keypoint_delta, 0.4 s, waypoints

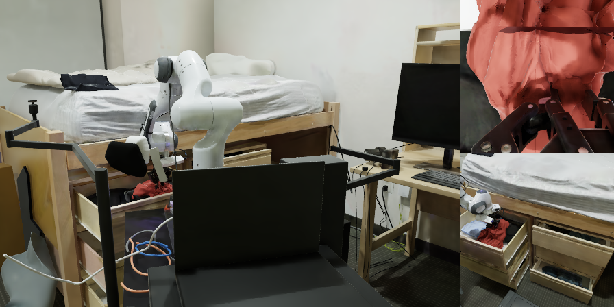R -366 622 1835, -8 99 7, -71 -1 -71, 30. Camera 133, 0 24 97, 100 0 0

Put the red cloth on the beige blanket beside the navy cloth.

R531329469478499484518500528
